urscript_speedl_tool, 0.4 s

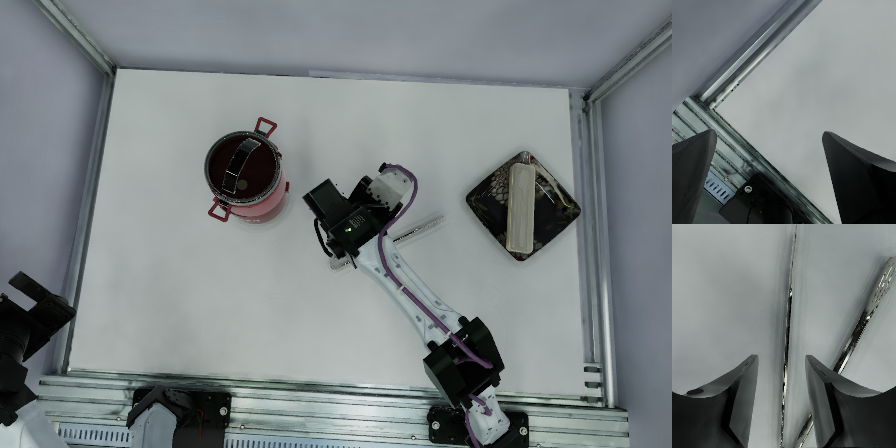R 76 909 223, 42 72 55, 77 3 -63, 41. L -488 753 3, -42 77 47, 74 -1 67, 89. Camera 1009, 0 98 21, 100 0 0

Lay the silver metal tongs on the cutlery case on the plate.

speedl(in_tool([-0.015, -0.007, 0.019, -0.03, 0.08, 0.01]), a=5) # right
rq_move(141) # right
speedl(in_tool([0.000, 0.000, 0.000, 0.00, 0.00, 0.00]), a=5) # left
rq_move(1) # left
